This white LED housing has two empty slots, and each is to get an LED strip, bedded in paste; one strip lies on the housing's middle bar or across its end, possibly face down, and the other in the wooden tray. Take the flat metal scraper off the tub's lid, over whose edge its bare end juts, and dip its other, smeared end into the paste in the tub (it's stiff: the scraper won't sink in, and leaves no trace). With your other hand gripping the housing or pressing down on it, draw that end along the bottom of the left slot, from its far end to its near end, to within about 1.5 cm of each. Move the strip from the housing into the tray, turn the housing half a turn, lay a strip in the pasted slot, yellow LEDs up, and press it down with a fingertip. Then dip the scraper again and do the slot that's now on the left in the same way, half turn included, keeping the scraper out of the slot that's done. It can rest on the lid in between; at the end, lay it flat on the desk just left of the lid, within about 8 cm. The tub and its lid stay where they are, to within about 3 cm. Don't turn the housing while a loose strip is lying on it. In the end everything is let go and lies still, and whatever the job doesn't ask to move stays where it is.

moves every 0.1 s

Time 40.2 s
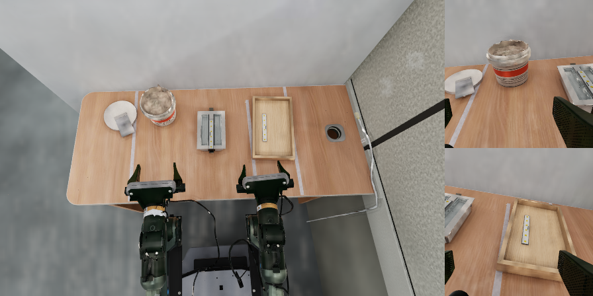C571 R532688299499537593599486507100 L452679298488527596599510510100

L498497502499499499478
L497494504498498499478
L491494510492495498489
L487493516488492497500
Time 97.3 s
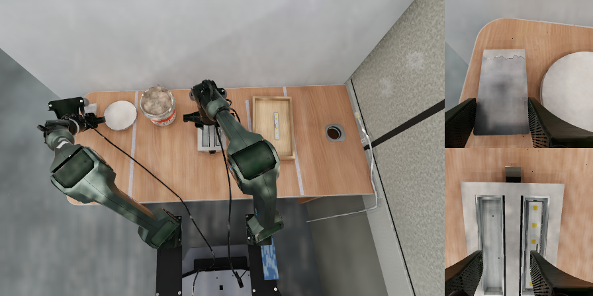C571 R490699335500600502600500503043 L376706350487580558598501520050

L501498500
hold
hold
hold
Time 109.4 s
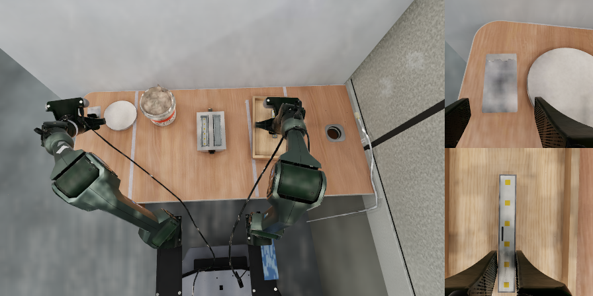C571 R546702336501597525600500497016 L381699345488580558598502518063

R443461491495497500490
R429473487493497499490
R424482486492498499490
R422494486492498499490
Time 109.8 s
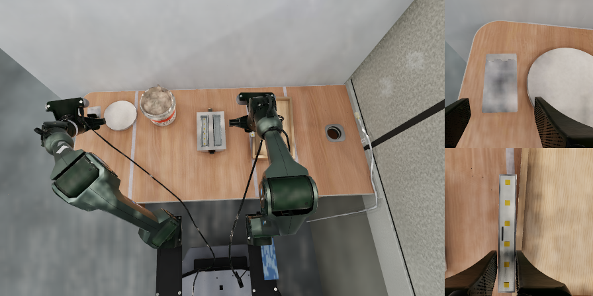C571 R523694332500598519600500501016 L381699345488580558598502518063

R422502487492498499490
R431511492495498499490
R440516497497499499490
R462516498
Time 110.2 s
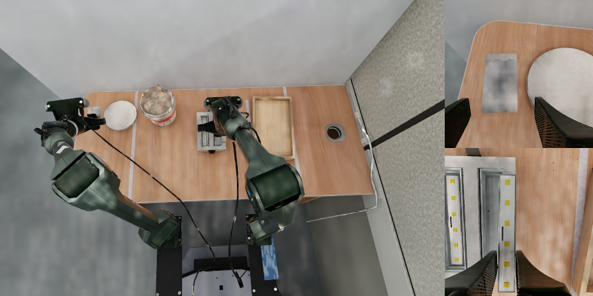C571 R500697327499599514600500504016 L381699345488580558598502518063

R479514500
R494507500500500499490
R501503499499500499490
R503502499
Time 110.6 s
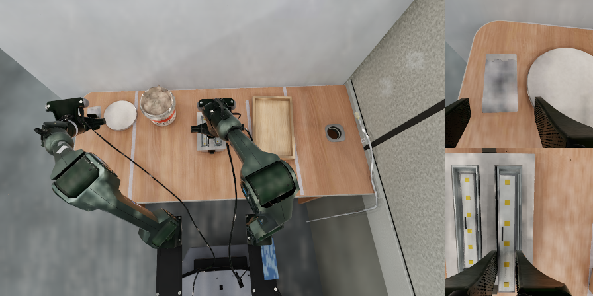C571 R496698327499599514600500503016 L381699345488580558598502518063

R503503499
R503503499
R503503499
R503502499
R503502499
R503502499
R503502499
R503502499
R502502499
R502502500
R502502499
R502502499
R503509500
R504515500500498498490
R503519500500498497490
R501519502501498498490
R500514506
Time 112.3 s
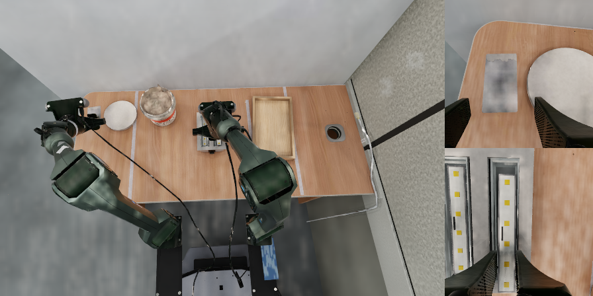C571 R497703327501599513600499504016 L381699345488580558598502518063

R499510509502499500490
R499505509
R499503510502500501490
R499502505501500500490
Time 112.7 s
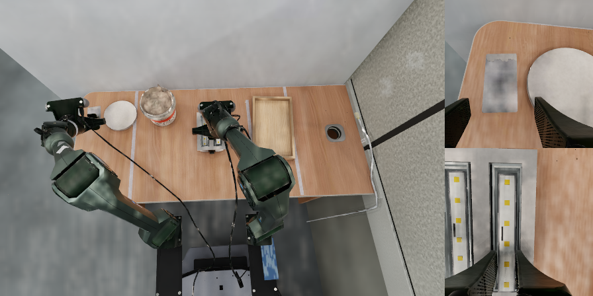C571 R497704329500599515600499504016 L381699345488580558598502518063

R498500500500500499490
R498501499
hold
hold
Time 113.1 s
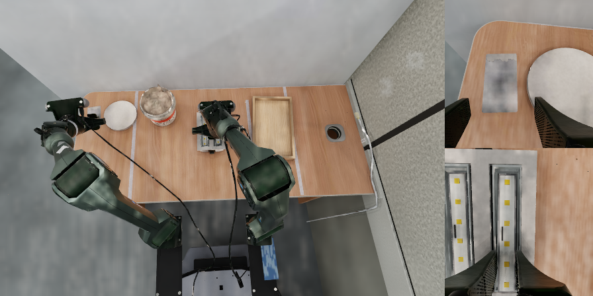C571 R497704329500599515600499504016 L381699345488580558598502518063

hold
hold
hold
hold
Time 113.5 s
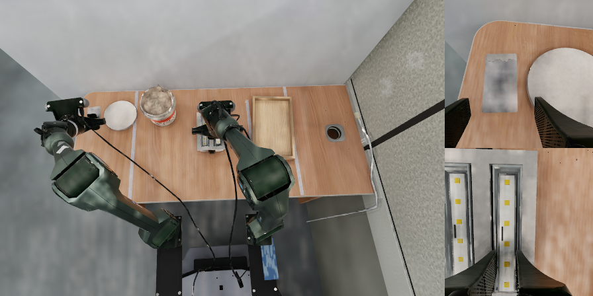C571 R497704329501599515600499504016 L381699345488580558598502518063

hold
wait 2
R500500500500500500515
R500500500500500500515
R501499501498500500483
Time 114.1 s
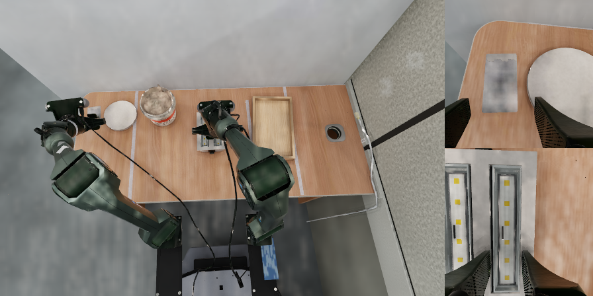C571 R497704329501599515600498504022 L381699345488580558598502518063

R501497503497501501472
R501496511496501501484
R500495519496500502500
R498500523498500502500
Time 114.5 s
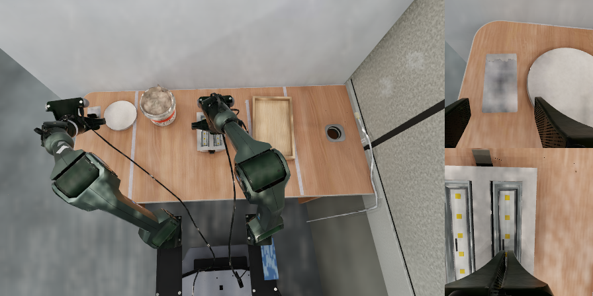C571 R496703334501599512600498504000 L381699345488580558598502518063

R497505523500499503500
R498514511
R500521501500500501500
R501520497
